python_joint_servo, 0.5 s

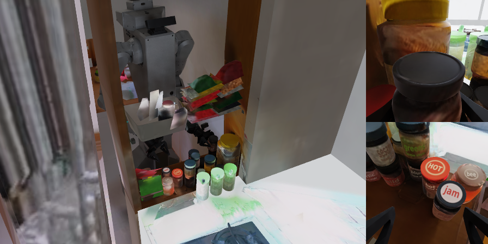R joints 29 -10 6 121 3 -32 17, 420 -142 144, 77 34 -54, 40 -92 0, 82. L joints -31 4 -10 -105 -1 -14 -20, 436 191 130, 99 16 -3, 16 -99 0, 57. Camera 1735 -724 1374, -73 39 -56, 48 88 0
right.servo_j([0.509, -0.174, 0.099, 2.108, 0.057, -0.561, 0.290])
right.gripper.move(0.082)
left.servo_j([-0.535, 0.072, -0.175, -1.837, -0.013, -0.241, -0.355])
left.gripper.move(0.057)

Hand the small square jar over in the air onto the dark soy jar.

right.servo_j([0.519, -0.151, 0.083, 2.093, 0.056, -0.555, 0.262])
right.gripper.move(0.085)
left.servo_j([-0.531, 0.087, -0.180, -1.836, -0.005, -0.241, -0.373])
left.gripper.move(0.041)
